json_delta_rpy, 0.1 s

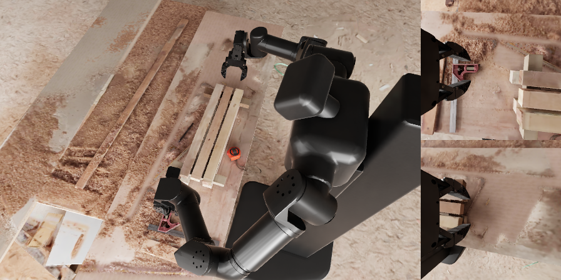R 355 -548 115, 4 0 -100, -99 -13 -4, 76. L 426 199 69, 7 -6 -100, -99 -8 -7, 59. Camera 145 522 1329, 15 -48 -86, -95 -30 0

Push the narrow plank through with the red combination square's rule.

{"right": {"position": {"x": -0.8, "y": -3.7, "z": -1.2}, "rotation": {"roll": -0.1, "pitch": 0.1, "yaw": -1.2}, "grip": 0.71}, "left": {"grip": 0.55}}
